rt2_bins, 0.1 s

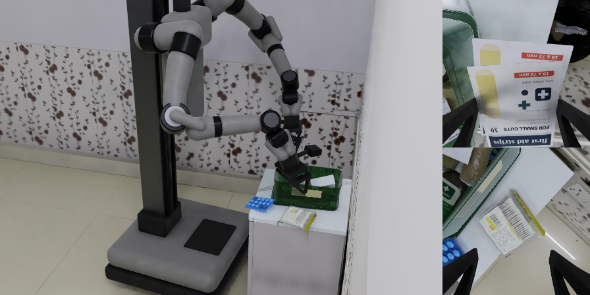R 506 -163 145, 26 28 -93, 75 -67 1, 68. L 416 115 125, 15 -2 -99, -23 97 -6, 75. Base. Camera 845 -1650 1091, -33 82 -47, 93 38 0

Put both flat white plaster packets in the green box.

0 125 129 127 128 129 135 56 129 129 128 132 128 130 54 128 128 128
